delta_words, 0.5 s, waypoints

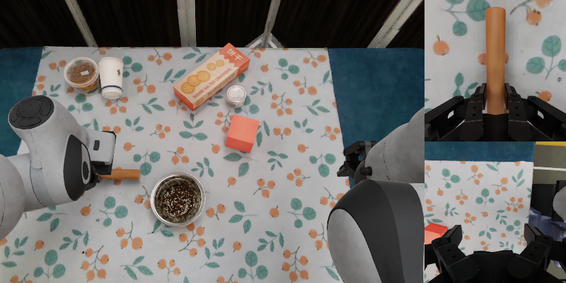R 236 522 100, 1 100 -2, 3 -2 -100, 85. L -276 785 219, 0 100 -2, -1 -2 -100, 24. Camera 831, 2 93 36, 100 -2 0

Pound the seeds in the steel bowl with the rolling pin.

L left 1 down 10 tipaway 1 ccw 1 close 24
